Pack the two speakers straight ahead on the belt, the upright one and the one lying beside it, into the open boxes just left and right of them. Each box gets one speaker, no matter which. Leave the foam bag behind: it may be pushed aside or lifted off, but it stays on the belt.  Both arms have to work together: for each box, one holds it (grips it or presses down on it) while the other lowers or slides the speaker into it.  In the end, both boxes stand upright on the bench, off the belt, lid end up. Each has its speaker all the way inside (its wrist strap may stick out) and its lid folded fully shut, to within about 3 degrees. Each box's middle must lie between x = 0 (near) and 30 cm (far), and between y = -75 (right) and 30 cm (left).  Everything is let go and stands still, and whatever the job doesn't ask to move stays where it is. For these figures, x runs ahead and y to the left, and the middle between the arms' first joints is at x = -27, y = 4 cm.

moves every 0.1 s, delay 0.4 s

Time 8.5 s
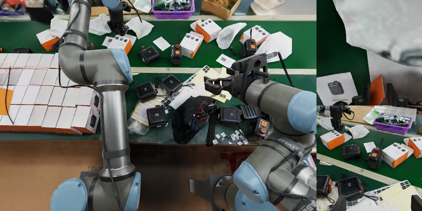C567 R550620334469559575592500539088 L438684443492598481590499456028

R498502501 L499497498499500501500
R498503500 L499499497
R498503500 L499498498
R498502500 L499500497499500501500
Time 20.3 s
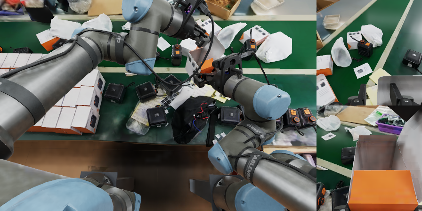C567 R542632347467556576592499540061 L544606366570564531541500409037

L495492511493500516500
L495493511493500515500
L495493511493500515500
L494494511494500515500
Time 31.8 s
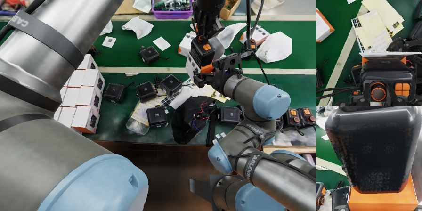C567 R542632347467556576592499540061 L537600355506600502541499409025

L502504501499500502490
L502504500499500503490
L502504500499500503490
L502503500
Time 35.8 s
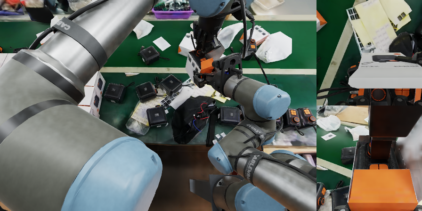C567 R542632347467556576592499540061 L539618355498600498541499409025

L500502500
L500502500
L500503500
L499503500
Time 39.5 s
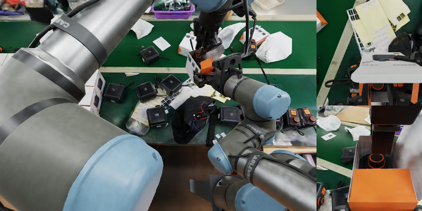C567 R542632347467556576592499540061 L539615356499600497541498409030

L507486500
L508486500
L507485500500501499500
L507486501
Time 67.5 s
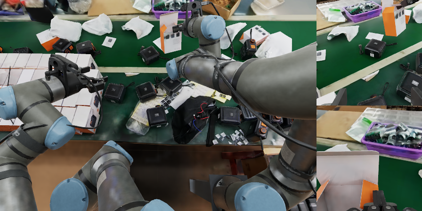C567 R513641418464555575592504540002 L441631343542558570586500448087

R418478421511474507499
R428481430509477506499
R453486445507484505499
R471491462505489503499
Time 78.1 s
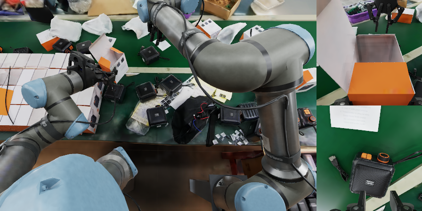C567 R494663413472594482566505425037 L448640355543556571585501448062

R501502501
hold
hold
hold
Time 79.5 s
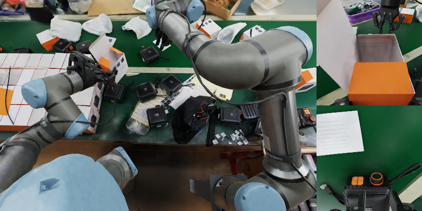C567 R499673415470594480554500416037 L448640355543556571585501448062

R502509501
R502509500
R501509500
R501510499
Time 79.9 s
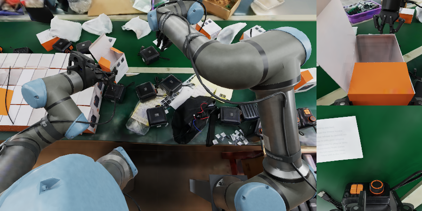C567 R500676416470594481554500416037 L448640355543556571585501448062

R500507499
R500506499
R500506500
R499507499
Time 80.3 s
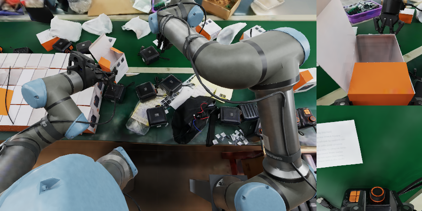C567 R501679416470594481553500415037 L448640355543556571585501448062

R499507499
R499506499
R499506499
R499505499
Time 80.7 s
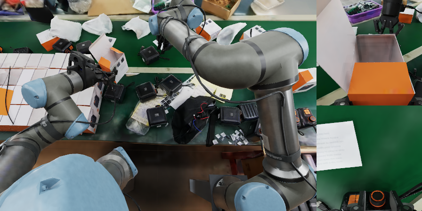C567 R501681416470594481553500415037 L448640355543556571585501448062

R499505499
R499505499
R499505499
R499504499
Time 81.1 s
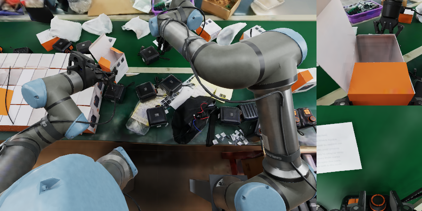C567 R501683416470594481553500415037 L448640355543556571585501448062

R499503499
R498504499
R498504499
R498503499
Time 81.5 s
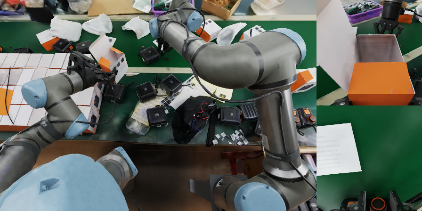C567 R501684416470594481553500415037 L448640355543556571585501448062

R498501498
R497501498
R497501498
R497499498
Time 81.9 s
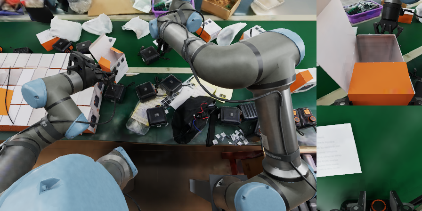C567 R501685416470594481553500415037 L448640355543556571585501448062

R497500498
R498499499
R498497500
R499497500
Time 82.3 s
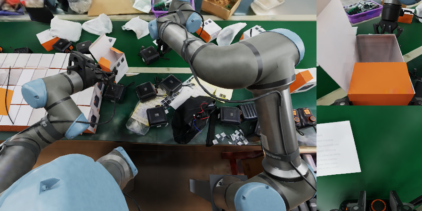C567 R500686415470593481553500415037 L448640355543556571585501448062

R499497500
R499497500
R499497500
R499498500
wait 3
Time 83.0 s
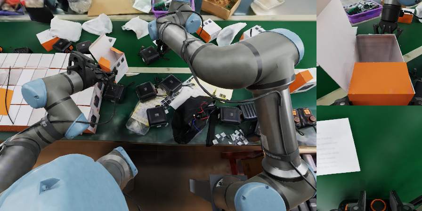C567 R500686415470593481553500415037 L448640355543556571585501448062

R500499500500501500463
R500500500500501500463
R500500500500501500465
R500500500500500500476
R500494500502500498476
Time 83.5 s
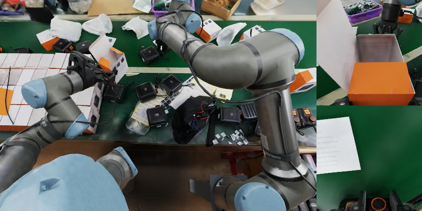C567 R499685415470594481553500415035 L448640355543556571585501448062

R501489500503500495476
R501484501505499493490
R501484501505498493490
R500484501508493493490
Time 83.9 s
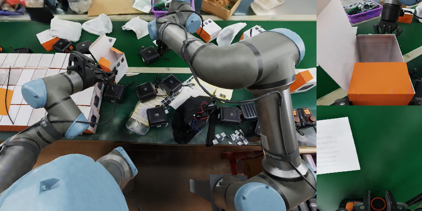C567 R499685415470594481552500415025 L448640355543556571585501448062

R501485501510489493490
R501486501513485493490
R501486501513485494490
R500487501513484494490
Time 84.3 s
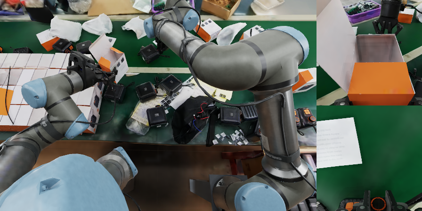C567 R500679415479597487555501416025 L448640355543556571585501448062

R500487502513484493490
R500488502514483493490
R501487501514483493490
R501487501514483494490
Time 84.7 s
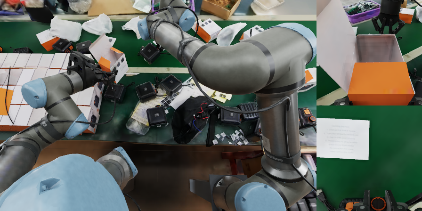C567 R500674415488599500570508429025 L448640355543556571585501448062

R500487501513484493490
R500487502513484493490
R500487502513484493490
R501487502514484494490
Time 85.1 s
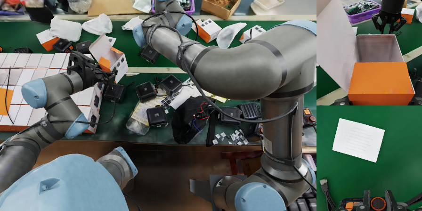C567 R500670415495599516584513448025 L448640355543556571585501448062

R500487501513484494490
R500487501513483493490
R500486501513483493490
R500487501514484493490
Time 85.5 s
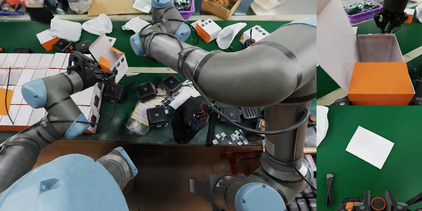C567 R500665416498595532594512468025 L448640355543556571585501448062

R500486501514484493490
R500487501513484493490
R500486502513483493490
R500492501508490496490
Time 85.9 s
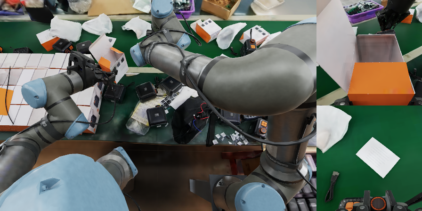C567 R500660416497588547599508491025 L448640355543556571585501448062

R500496501504496498490
hold
hold
hold
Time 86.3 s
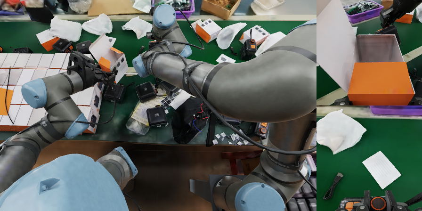C567 R500656416494580560599500511025 L448640355543556571585501448062

hold
R497497500501498502490
R488489499503494505490
R477476496506488510490
R468460493510483515490
R463445487514477518490
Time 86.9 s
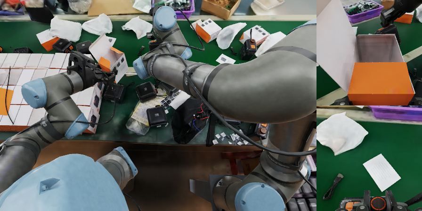C567 R500656417493580560599500511025 L448640355543556571585501448062

R461432480518473519490
R463422471522471518490
R468417461526471517490
R475417453528472515490
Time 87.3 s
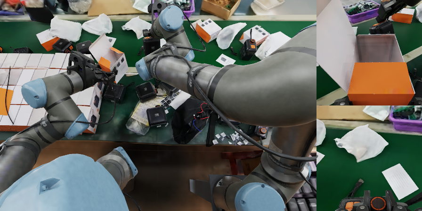C567 R489643414468569565594514531025 L448640355543556571585501448062

R484423449528475512490
R491435451525479510490
R497451458521484507490
R500470473514490504490
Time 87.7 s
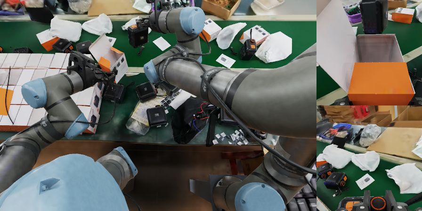C567 R476613400431538562571517568025 L448640355543556571585501448062

R501487488506496502490
R501497498
hold
hold
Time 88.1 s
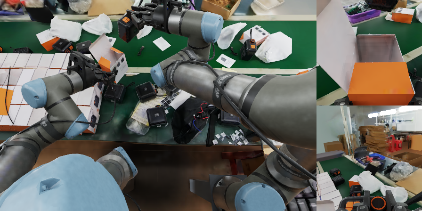C567 R474594385416514552553502585025 L448640355543556571585501448062

hold
hold
hold
hold
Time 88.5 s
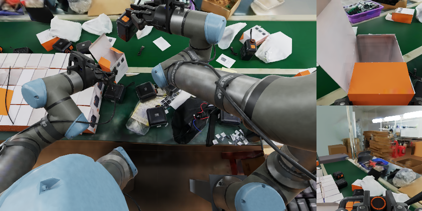C567 R474593384415513552552502585025 L448640355543556571585501448062

R485503488
R456507459
R433508430
R442505433
R471501463
R493499490
R500498499
R500498499
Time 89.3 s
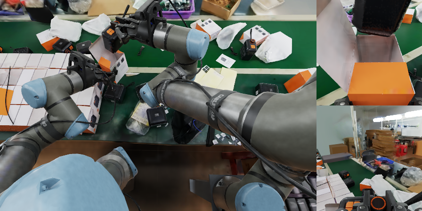C567 R456596365415513551552502585025 L448640355543556571585501448062

R500498499
R500498499
hold
hold
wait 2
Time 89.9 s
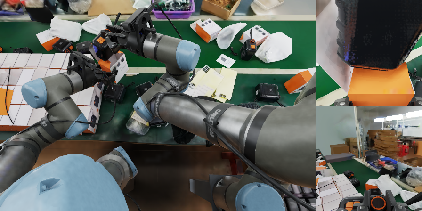C567 R454596362415513552552502585025 L448640355543556571585501448062

R501504500
R501509500
R502513500
R501514500
R502514500
R501514501
R501510501
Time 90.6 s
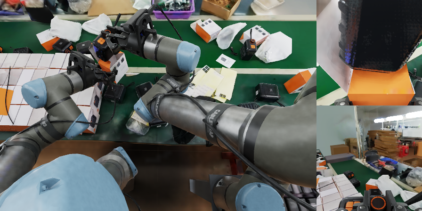C567 R454598362415512551552502585025 L448640355543556571585501448062

R501509501
R501509501
R501508501
R500506501499500499490
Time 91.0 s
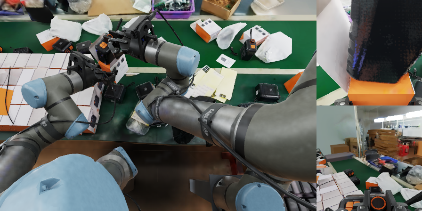C567 R454602362415512551552502585025 L448640355543556571585501448062

R500505501498500498490
R499505502496500495490
R499503502495500493490
R498502503496500492490
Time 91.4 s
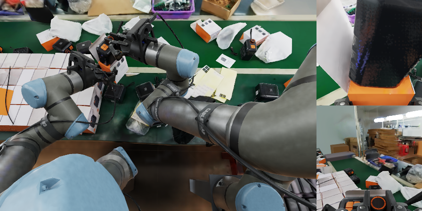C567 R455604362415512551552502585025 L448640355543556571585501448062

R497503503496500493490
R496503503497500494490
R496502502497500496490
R497502502498500496490
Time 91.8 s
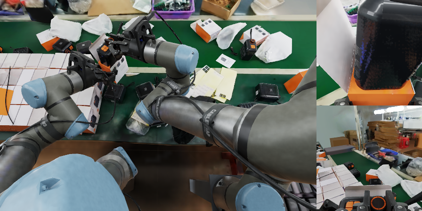C567 R454605362416522550552503585025 L448640355543556571585501448062

R497501502498500497490
R498501502
R498502502499500498490
R498502501
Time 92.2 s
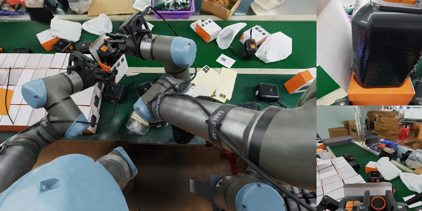C567 R453607363418529550552503585025 L448640355543556571585501448062

R498503501499500498490
R499501501499500499490
R499502501499500498490
R499502501
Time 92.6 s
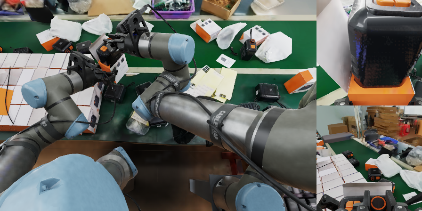C567 R452607364419532549552502585025 L448640355543556571585501448062

R498502501499500498490
R498502502
R498503502498500498490
R499502501
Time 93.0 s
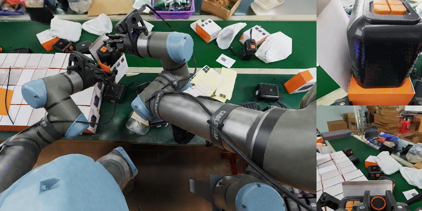C567 R452608364420534549552502585025 L448640355543556571585501448062

R499503501499500498490
hold
hold
hold
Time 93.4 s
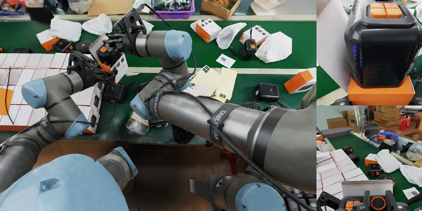C567 R451609364420537548553503585025 L448640355543556571585501448062

hold
hold
hold
R499503500
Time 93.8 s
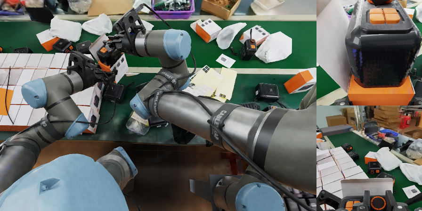C567 R451609364421538548553502585025 L448640355543556571585501448062

R499506500499500500490
R499511500
R500516500
R500518500
R500517500
R500512500
R500512500
R500512500
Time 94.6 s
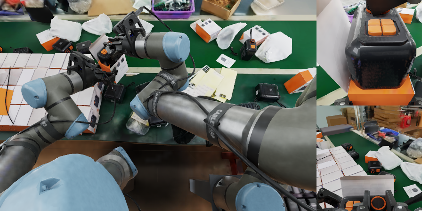C567 R451613364421538548553503585025 L448640355543556571585501448062

R500513500
R500512500
R500511500
R500511500
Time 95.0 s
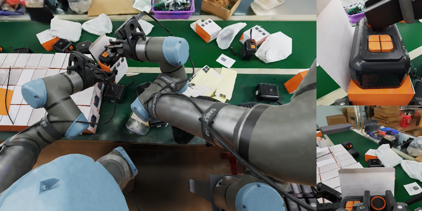C567 R451617364421538548553503585025 L448640355543556571585501448062

R500510500
R500510500
R500509500
R500508499
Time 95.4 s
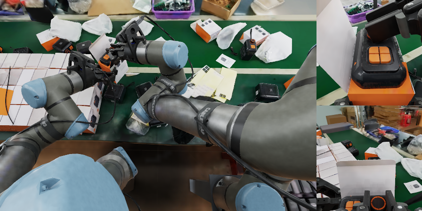C567 R451620364421538548553503585025 L448640355543556571585501448062

R500508499
R500508499
R501507500
R501506500
